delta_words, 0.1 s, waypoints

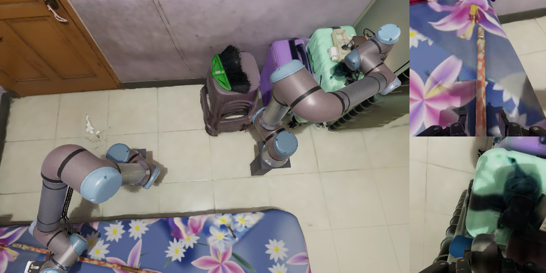R 821 1056 690, 39 91 11, -27 0 96, 32. L -687 1239 -193, -46 88 9, 18 0 98, 44. Camera 1839, 0 95 30, 100 0 0

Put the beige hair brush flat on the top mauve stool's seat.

R left 45 down 10 away 36 ccw 9 close 32 L right 0 tipaway 0 close 1
